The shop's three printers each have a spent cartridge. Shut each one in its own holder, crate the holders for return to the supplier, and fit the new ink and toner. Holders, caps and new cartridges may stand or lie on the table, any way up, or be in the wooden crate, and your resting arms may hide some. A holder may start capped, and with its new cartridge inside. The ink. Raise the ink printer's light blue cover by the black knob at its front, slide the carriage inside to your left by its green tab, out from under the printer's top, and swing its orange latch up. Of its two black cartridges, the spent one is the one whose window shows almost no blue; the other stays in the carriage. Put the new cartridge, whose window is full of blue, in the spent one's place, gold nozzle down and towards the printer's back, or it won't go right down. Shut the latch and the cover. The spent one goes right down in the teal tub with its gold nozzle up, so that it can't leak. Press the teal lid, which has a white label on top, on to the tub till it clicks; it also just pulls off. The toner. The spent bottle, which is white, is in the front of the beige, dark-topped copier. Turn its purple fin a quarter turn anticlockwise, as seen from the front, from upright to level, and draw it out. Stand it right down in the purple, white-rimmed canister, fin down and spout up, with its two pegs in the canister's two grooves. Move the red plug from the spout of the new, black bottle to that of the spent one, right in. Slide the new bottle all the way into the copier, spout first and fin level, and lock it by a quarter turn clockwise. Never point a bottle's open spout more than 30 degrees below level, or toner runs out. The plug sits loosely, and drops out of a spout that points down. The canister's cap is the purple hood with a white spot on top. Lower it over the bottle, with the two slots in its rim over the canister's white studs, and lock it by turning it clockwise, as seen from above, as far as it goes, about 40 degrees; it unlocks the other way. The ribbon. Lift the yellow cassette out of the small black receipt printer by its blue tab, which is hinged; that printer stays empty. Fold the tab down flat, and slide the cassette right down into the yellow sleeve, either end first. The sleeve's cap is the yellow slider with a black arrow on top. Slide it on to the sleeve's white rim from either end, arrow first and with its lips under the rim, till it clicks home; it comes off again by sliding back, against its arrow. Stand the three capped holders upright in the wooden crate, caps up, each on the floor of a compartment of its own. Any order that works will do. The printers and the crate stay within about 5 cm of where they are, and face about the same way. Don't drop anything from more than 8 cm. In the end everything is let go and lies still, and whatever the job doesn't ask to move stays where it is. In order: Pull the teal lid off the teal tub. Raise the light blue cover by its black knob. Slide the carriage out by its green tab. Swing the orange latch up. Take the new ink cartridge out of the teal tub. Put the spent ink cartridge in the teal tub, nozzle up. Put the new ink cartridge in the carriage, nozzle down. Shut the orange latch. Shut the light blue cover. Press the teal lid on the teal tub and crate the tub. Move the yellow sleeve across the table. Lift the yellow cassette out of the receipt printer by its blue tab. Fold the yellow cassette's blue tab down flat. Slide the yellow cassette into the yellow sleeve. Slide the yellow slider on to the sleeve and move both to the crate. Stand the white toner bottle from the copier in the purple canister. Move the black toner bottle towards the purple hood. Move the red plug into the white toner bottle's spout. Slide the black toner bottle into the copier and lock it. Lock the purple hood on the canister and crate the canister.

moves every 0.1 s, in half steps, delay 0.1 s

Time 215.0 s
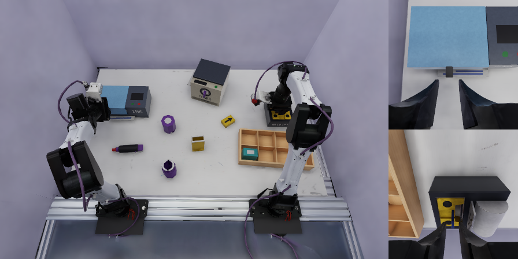C562 R596722389499600498502502600024 L398714391501558581600502498035

R509526497
R510526499
R510528499
R508522500
R506518500
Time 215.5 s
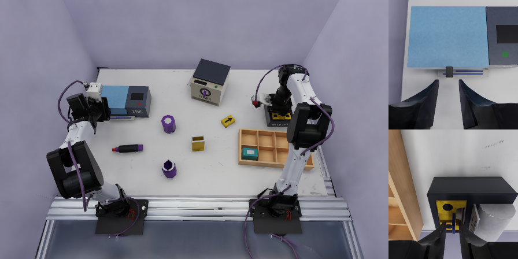C562 R597726389499600497502503600024 L398714391501558581600502498035

R503514500
R503514497
R503512497
R502512496
R501508499
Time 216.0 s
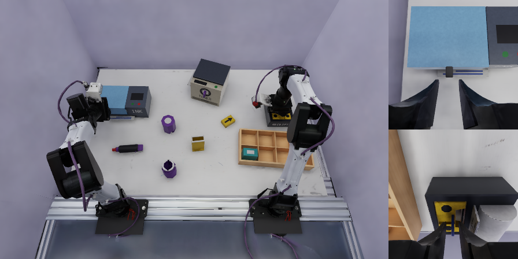C562 R598727389499600498501502600024 L398714391501558581600502498035

hold
hold
hold
hold
hold
